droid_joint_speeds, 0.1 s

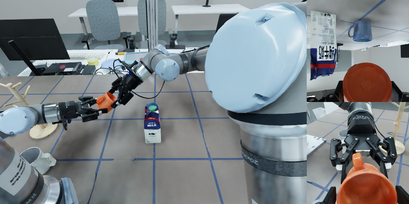R joints 111 -58 86 -112 -34 -98, 486 191 197, -36 76 -55, 91 42 -1, 88. L joints -57 -95 -139 -70 15 306, 474 215 182, 42 -89 -20, 90 43 0, 67. Camera -19 -14 640, 74 2 -67, 0 -100 -2

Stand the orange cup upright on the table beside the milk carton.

[0.00, 0.01, -0.01, 0.01, 0.00, -0.01, 0.46, 0.00, 0.00, 0.00, 0.00, 0.00, 0.00, 0.69]
